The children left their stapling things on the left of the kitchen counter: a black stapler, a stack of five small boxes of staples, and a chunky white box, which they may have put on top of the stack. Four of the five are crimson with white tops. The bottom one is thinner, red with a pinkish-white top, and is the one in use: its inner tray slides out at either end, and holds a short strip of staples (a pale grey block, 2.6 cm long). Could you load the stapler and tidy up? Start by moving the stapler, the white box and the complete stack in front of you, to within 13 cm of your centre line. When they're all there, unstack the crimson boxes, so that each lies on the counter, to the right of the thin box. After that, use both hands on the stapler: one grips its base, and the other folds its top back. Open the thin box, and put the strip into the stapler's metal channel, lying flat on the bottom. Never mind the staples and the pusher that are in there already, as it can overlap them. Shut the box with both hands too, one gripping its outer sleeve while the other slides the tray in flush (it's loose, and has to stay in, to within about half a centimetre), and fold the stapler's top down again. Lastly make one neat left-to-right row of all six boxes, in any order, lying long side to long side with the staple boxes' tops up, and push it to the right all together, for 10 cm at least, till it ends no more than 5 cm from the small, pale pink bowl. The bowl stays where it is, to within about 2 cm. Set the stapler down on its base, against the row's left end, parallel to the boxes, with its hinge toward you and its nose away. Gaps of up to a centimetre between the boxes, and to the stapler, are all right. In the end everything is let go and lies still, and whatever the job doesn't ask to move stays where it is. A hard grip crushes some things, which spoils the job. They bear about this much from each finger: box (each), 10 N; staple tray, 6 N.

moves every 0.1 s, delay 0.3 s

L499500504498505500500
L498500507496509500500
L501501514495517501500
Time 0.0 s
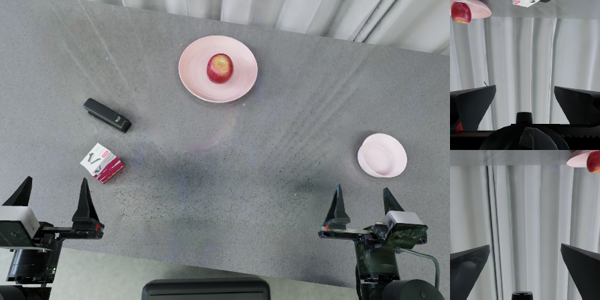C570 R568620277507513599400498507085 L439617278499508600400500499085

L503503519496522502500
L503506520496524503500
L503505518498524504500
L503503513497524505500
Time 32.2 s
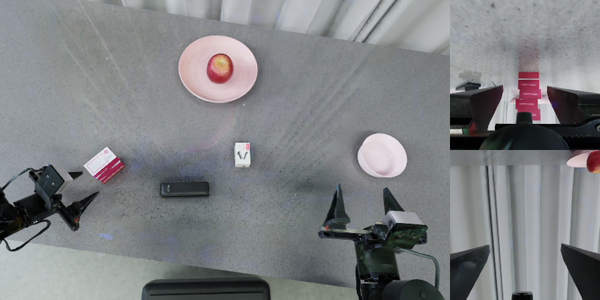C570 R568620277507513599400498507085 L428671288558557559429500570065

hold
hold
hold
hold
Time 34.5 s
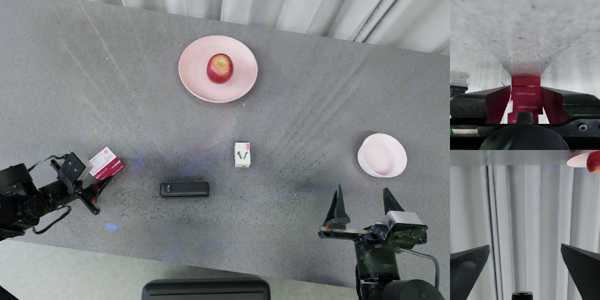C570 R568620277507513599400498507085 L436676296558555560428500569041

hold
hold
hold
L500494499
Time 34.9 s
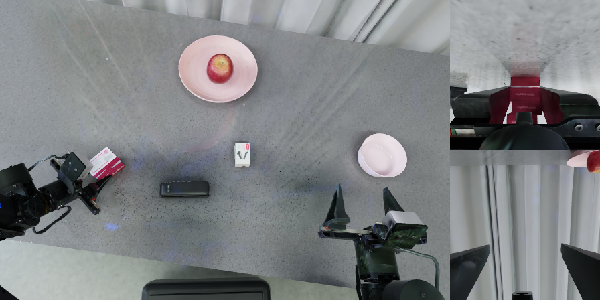C570 R568620277507513599400498507085 L435676297558555561428500569037

L500487499
L501488500
L502492501
L502496501
L502495501
L502495502503501499500
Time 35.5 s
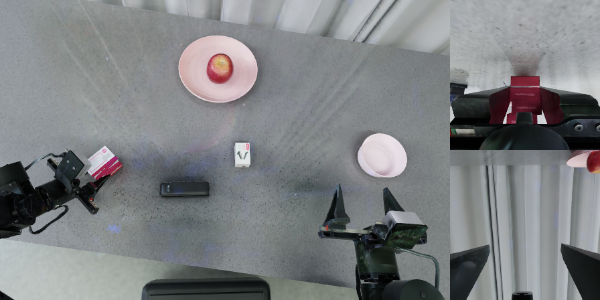C570 R568620277507513599400498507085 L435674296556557560427500568037

L502495502503501499500
L502495503503501499500
L502496502
L501497501
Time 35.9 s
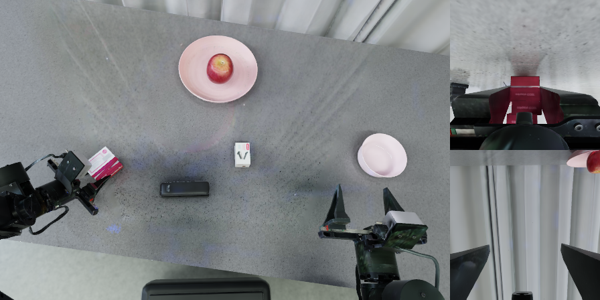C570 R568620277507513599400498507085 L435674296556557560427500568037

L501498500
hold
hold
hold
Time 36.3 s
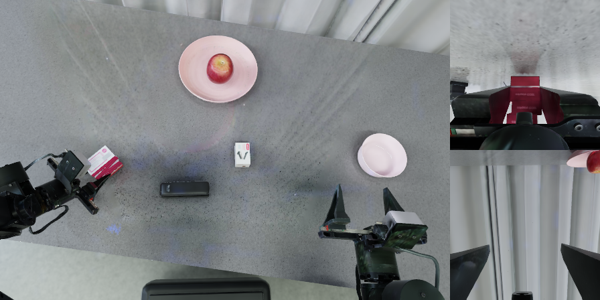C570 R568620277507513599400498507085 L435673296557556560427500569037

L510500505500504500500
L519500510500509500500
L528500515499513500500
L532501516499515500500
L523502509499510499500
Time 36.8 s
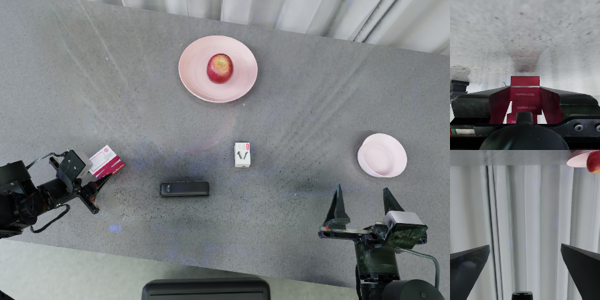C570 R568620277507513599400498507085 L438673297559555559430499571037

L522503509498510499500
L527503513498513500500
L523502510499511501500
L523503508499511500500
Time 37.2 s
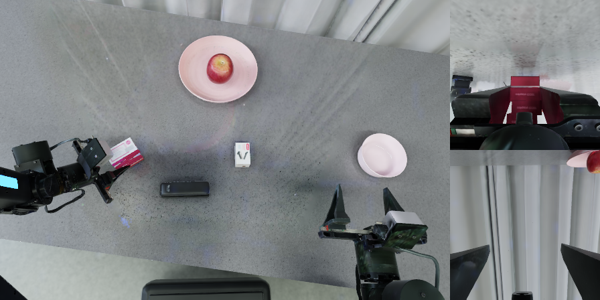C570 R568620277507513599400498507085 L448672303568555549442499582037

L526503512499513500500
L522502509499510500500
L523502508498511500500
L526503512498513500500
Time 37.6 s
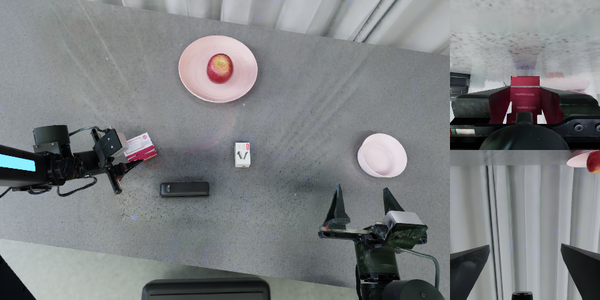C570 R568620277507513599400498507085 L457672308574555538455499589036

L522502509499511500500
L523503506498511500500
L524503509498512500500
L522502508499510500500
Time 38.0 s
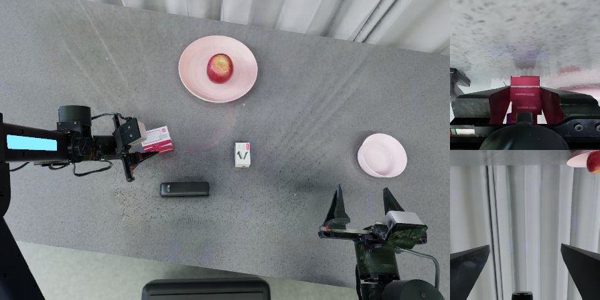C570 R568620277507513599400498507085 L466672313579555526470498595036

L519503505498509500500
L515504505498509500500
L514504505498509500500
L514504502498508500500
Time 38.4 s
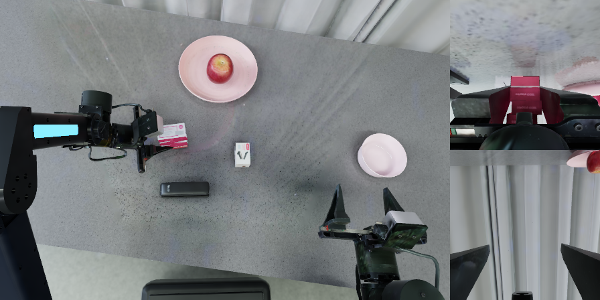C570 R568620277507513599400498507085 L475672316582555515483498599036

L510504500498505500500
L507505500498503500500
L505507501
L504509500498502499500
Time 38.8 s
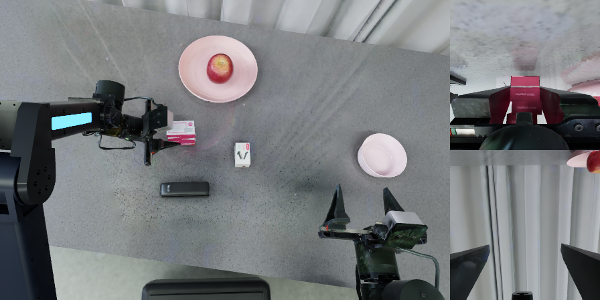C570 R568620277507513599400498507085 L480673319583556507493498600036

L505509500
L505508500498502500500
L504505500
L502504499
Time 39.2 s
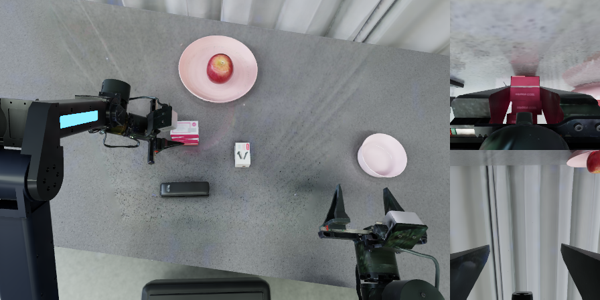C570 R568620277507513599400498507085 L481674320583555505495499600036

L500504499
L500504498
L500503498
L500503498
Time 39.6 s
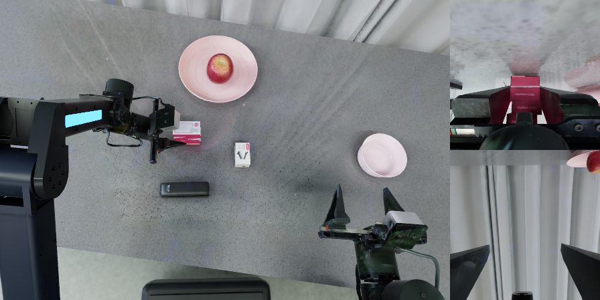C570 R568620277507513599400498507085 L483675320583555504496499600036

L500502499
hold
hold
hold
R490500509496500500500 L500500500500500500521
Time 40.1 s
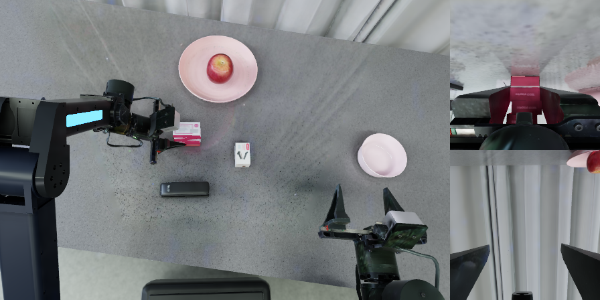C570 R568620277507513599400498507085 L483676320583556503497500600036

R480499519491499500500 L500500500500500500521
R476494525491500501500 L491500499500500501512
R476491526492502501500 L483499499
R475494526491502501500 L478497499
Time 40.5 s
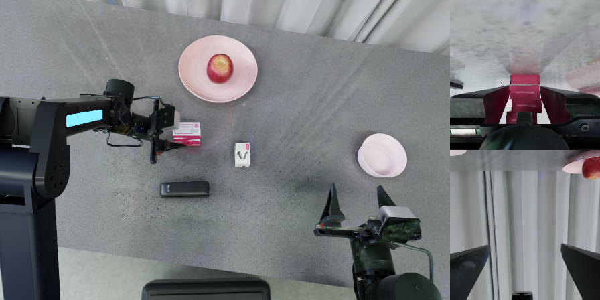C570 R565622279504520598400499505085 L483676320584555503497500600050

R486497516494502501500 L485498499
R484500515493502501500 L486495494
R477503518490501501500 L483491489500501502500
R472505522488500501500 L477489487
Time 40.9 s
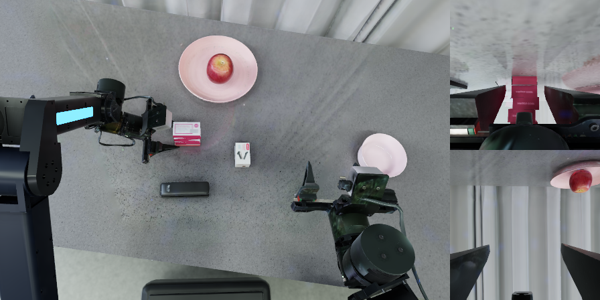C570 R555621289503533594400499504085 L477675320584555503496500600056

R484504513491501501500 L483494491
R483506511491501500500 L489493481499500504500
R476509515488501500500 L491489471499500506500
R470511518486500500500 L488486469500500508500
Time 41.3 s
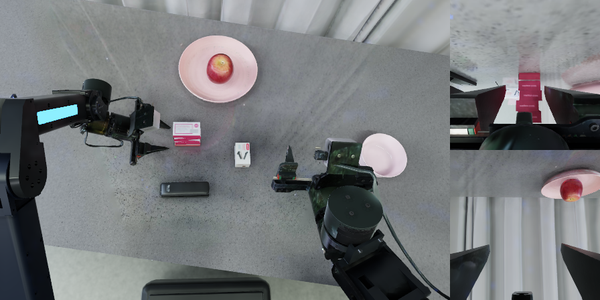C570 R547621296502544590400498503085 L471672318583555503497499600056

R483509510491501500500 L489493481500500506500
R483510509491501499500 L489494480500500506500
R476512512488500499500 L488492472499500507500
R470515514486500499500 L486487468500500508500
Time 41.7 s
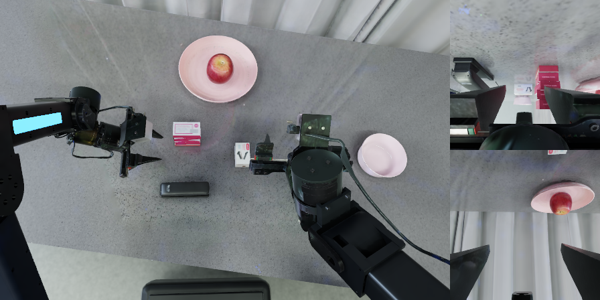C570 R537623303501557582400498503085 L468666309581558503497500600056

R482512507490500500500 L489493479500500506500
R482514505490500500500 L490494478499500506500
R475516509488500499500 L488492471498500507500
R468520510486499499500 L486487466499500508500
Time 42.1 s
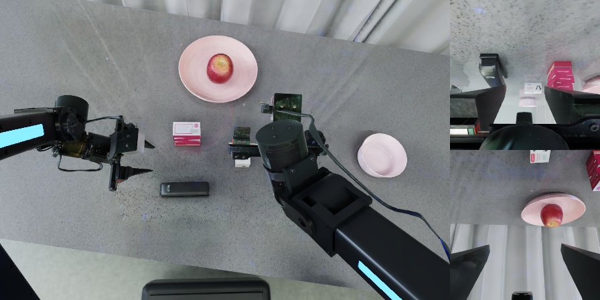C570 R528627308501567574400499502085 L464662300578562503497499600056

R482516504490500499500 L489493477499500506500
R482516502490500499500 L492497483498501505500
R476519506488500499500 L493497483498501505500
R469524506485500499500 L492495480499500505500
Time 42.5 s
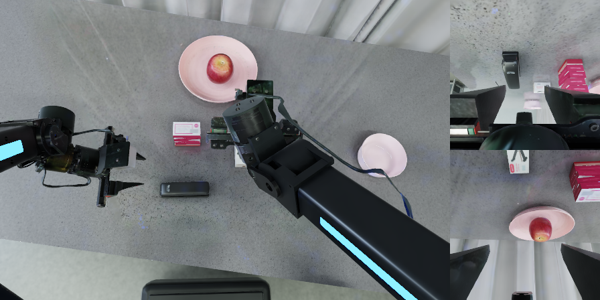C570 R518632313499576565400499501085 L461657291575566504496498600056

R483518501489500499500 L493497486499500504500
R484518499490500499500 L495501492499500503500
R477521503489500498500 L497502495498500503500
R470527503486500498500 L497502496499500503500
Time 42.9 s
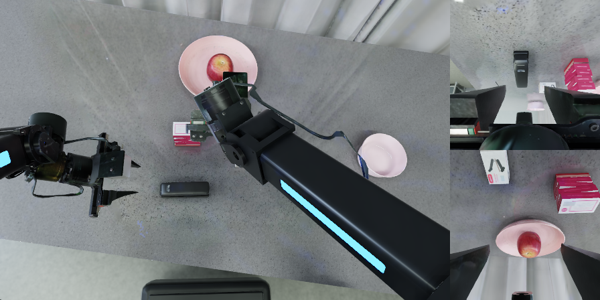C570 R509637316499584554400498500085 L459654286573568504497498600056

R484521498489500498500 L497502496499500503500
R486519498490500498500 L497502496499500503500
R482518502490500498500 L498502498
R480521501489500498500 L499501498
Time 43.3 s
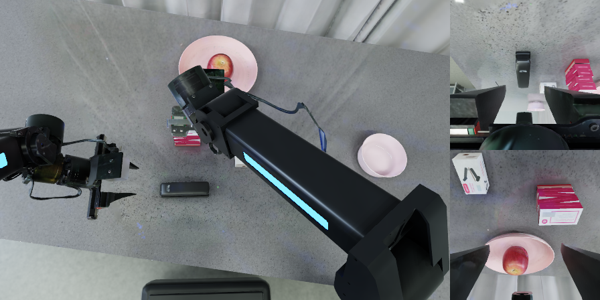C570 R499643319498590543400498499085 L458654285573569504496499600056

R486520497490500497500
R491516498492501497500
R493514498493501498500
R495513497494500498500
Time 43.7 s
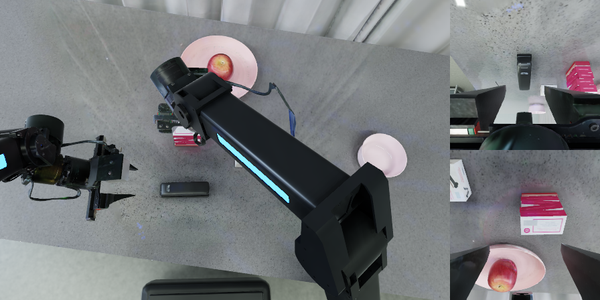C570 R491649321498595532400498499085 L458655285571570503497499600056

R496513497495500498500
R496512497495500498500
R496512498495500498500
R497511498495500497500
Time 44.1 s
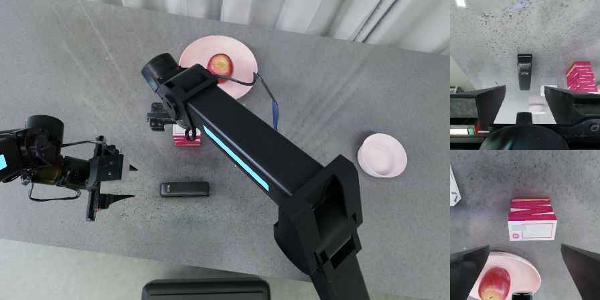C570 R488651322498596527400498499085 L458655285571570503497499600056

R497512497495500497500
R500511496496501498500
R502509496497501498500
R503507497
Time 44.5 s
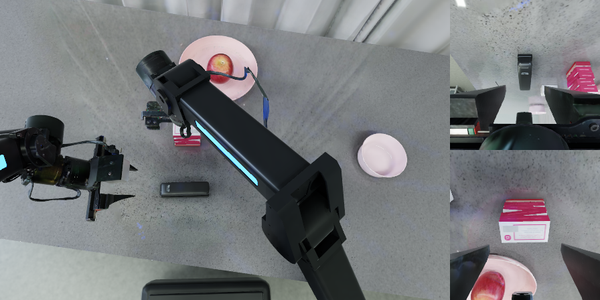C570 R485652323497597524400498498085 L458655285571570503497499600056

R503507497
R503508497
R503508497
R503506498
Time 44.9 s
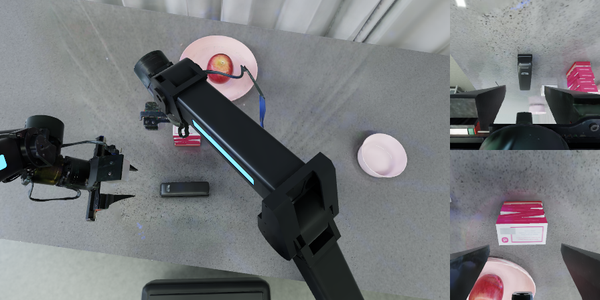C570 R484653322498597523400498499085 L458655285571570503497499600056

R502503499
R501502499
hold
hold
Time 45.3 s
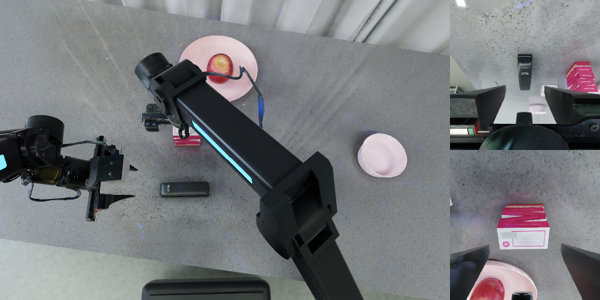C570 R485654322499598521400499499085 L458655285571570503497499600056

hold
R501508502500499500495
R501516502500499500495
R501518503500499500494
R500516504501499500495
R499508504
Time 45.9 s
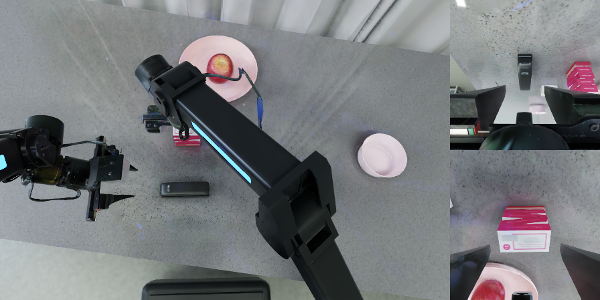C570 R485657321499598521400500499082 L458655285571570503497499600056

R499502503501499500494
R500500502500499500495
R500499501500499500494
R501500500500500500494
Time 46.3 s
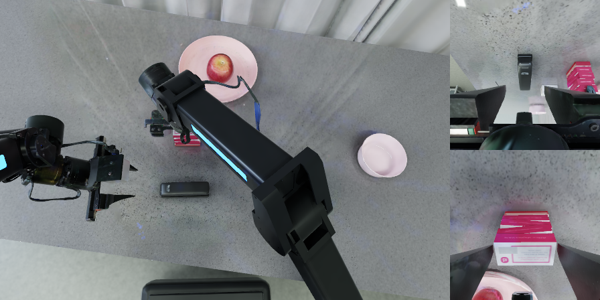C570 R485662322500598521400500499075 L458655285571570503497499600056

R501500500500500500494
R500499501500500500494
R500498501500500500495
hold
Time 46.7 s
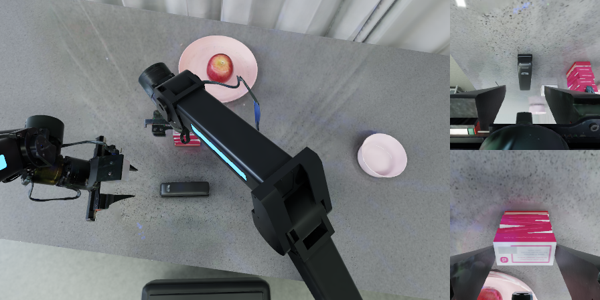C570 R485662322500598521400500498067 L458655285571570503497499600056

hold
R500500500500500500507
R500495500
R500489500
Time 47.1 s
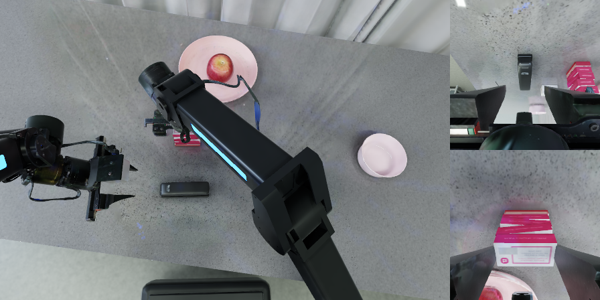C570 R485661322500598521400500498065 L458655285571570503497499600056

R500485500
R500484500
R500488500
R499492500
R499495500
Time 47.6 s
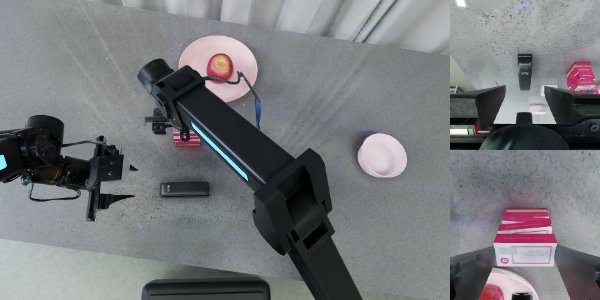C570 R486659322500598520400501498065 L458655285571570503497499600056

R499496501
R499496501
R499496501
R499497500
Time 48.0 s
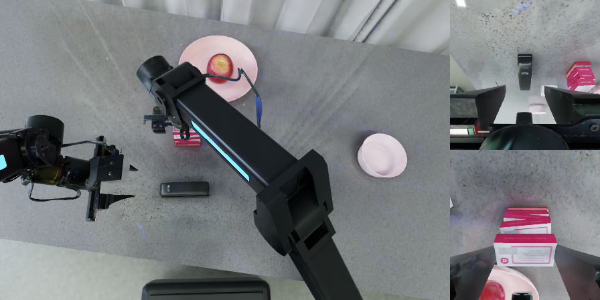C570 R486657322500598520400501498065 L458655285571570503497499600056

R499498500
hold
hold
hold
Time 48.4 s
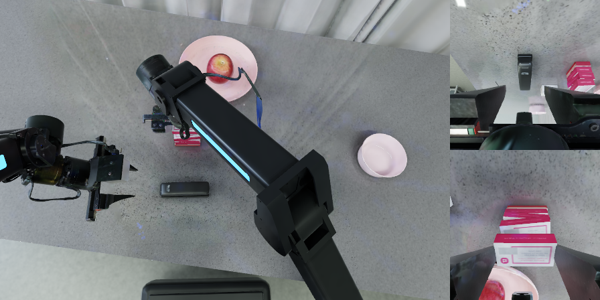C570 R485657322500598521400500498065 L458655285571570503497499600056

R505499499500495500500
R511498498500490500500
R520498498500484501500
R526499498501480501500
R526501498501477501500
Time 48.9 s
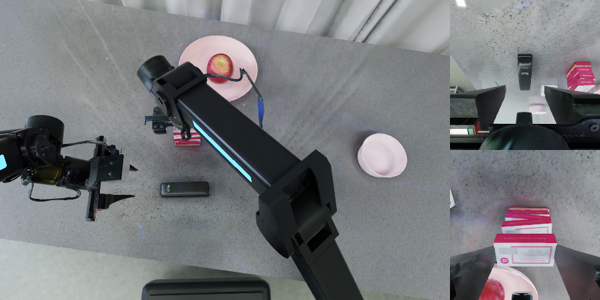C570 R487656321500598521400501495065 L458655285571570503497499600056

R523502499501476501500
R518504498500476502500
R516504498500477502500
R515504497500476501500
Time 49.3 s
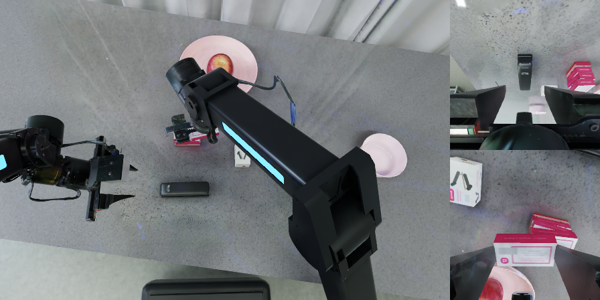C570 R497656319495598520404501471065 L458655285571570503497499600056

R515504497500476501500
R516505497500476502500
R517506497500476502500
R518506497500476502500
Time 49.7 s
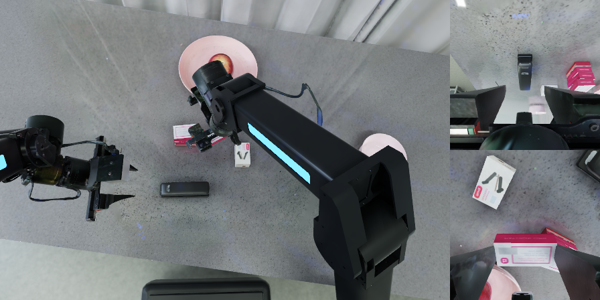C570 R505657317490598517416501445065 L458655285571570503497499600056

R518506496500476502500
R518507495500476502500
R518507495500476502500
R518507495500476502500
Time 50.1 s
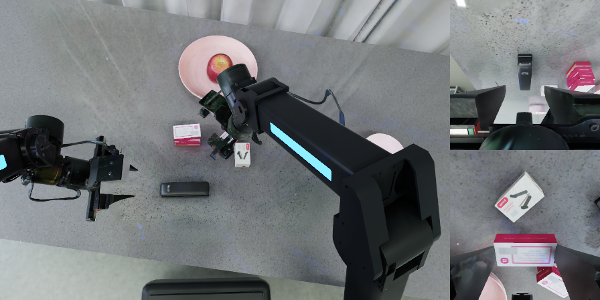C570 R513660315486598513435501424065 L458655285571570503497499600056

R519507495500476502500
R519507495499476503500
R518508494499476503500
R516509493499476503500
